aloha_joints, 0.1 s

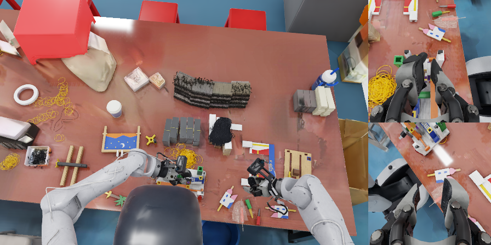R joints -9 0 0 -106 7 -35 46, 356 -297 252, 19 65 -74, 72 -60 -34, 33. L joints 34 -61 -16 -78 49 -44 -7, 386 -60 175, -6 -88 -46, -100 6 2, 5. Camera 58 -50 1396, 44 2 -90, 8 -100 1
[0.599, -1.072, -0.285, -1.357, 0.856, -0.768, -0.119, 0.04, -0.150, -0.002, 0.008, -1.857, 0.124, -0.607, 0.806, 0.28]

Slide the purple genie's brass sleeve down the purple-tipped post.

[0.601, -1.079, -0.280, -1.341, 0.872, -0.767, -0.104, 0.00, -0.150, -0.002, 0.008, -1.857, 0.124, -0.607, 0.806, 0.30]
